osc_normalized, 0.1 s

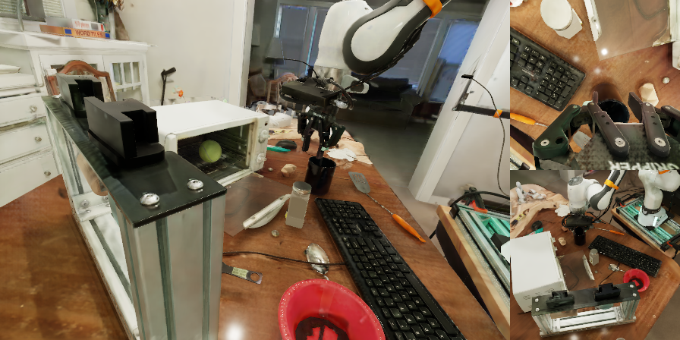R 524 -70 142, 1 0 -100, 84 -54 1, 46. Camera 466 588 384, 28 -85 -45, -93 -36 11

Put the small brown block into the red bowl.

[0.004, -0.090, -0.011, -0.003, -0.004, 0.086, -0.10]
